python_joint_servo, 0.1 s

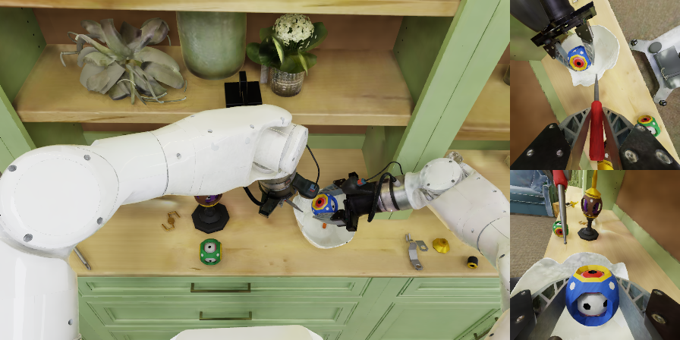R joints -5 -42 -28 -51 68 -22 60, 561 -196 102, 24 77 -59, 97 -19 16, 54. L joints -30 -87 33 -77 -47 29 -49, 523 -84 206, 34 -15 -93, -82 43 -37, 16. Camera 2 2 909, 65 -4 -76, -3 -100 2
right.servo_j([-0.085, -0.730, -0.489, -0.896, 1.194, -0.377, 1.052])
right.gripper.move(0.054)
left.servo_j([-0.531, -1.510, 0.572, -1.340, -0.816, 0.508, -0.851])
left.gripper.move(0.016)

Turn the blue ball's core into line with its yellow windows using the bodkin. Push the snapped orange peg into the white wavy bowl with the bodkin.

right.servo_j([-0.057, -0.656, -0.470, -0.964, 1.233, -0.372, 1.084])
right.gripper.move(0.048)
left.servo_j([-0.542, -1.399, 0.572, -1.447, -0.859, 0.563, -0.821])
left.gripper.move(0.000)
